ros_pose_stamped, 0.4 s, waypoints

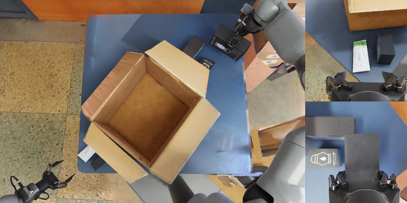R 446 -717 201, 13 0 -99, 20 -98 2, 72. L 535 302 105, 1 -65 -76, -100 -1 0, 89. Camera 357 -101 1138, 13 -12 -98, -68 -74 0
right_pose: {position: {x: 0.4457, y: -0.7172, z: 0.2009}, orientation: {x: 0.993, y: 0.100, z: 0.066, w: 0.005}}
right_gripper: {position: 0.0722}
left_pose: {position: {x: 0.5346, y: 0.3023, z: 0.1052}, orientation: {x: 0.667, y: -0.661, z: 0.244, w: 0.242}}
left_gripper: {position: 0.0888}

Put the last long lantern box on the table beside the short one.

right_pose: {position: {x: 0.4288, y: -0.7206, z: 0.1250}, orientation: {x: 0.995, y: 0.083, z: 0.052, w: -0.006}}
right_gripper: {position: 0.0312}
left_pose: {position: {x: 0.5347, y: 0.3021, z: 0.1051}, orientation: {x: 0.667, y: -0.661, z: 0.244, w: 0.242}}
left_gripper: {position: 0.0894}
